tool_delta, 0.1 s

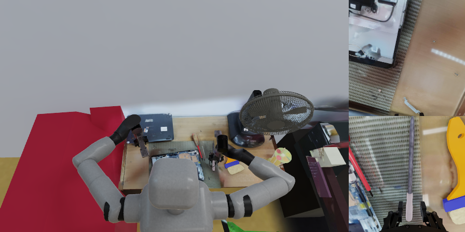R 247 1250 466, 0 100 1, 100 0 -8, 32. L -225 1241 579, 0 100 0, -92 0 -39, 38. Camera 1293, -1 84 54, 100 1 0

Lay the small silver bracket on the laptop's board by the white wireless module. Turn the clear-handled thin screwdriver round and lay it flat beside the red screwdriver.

R500500501500499500499 L500500500500500500499
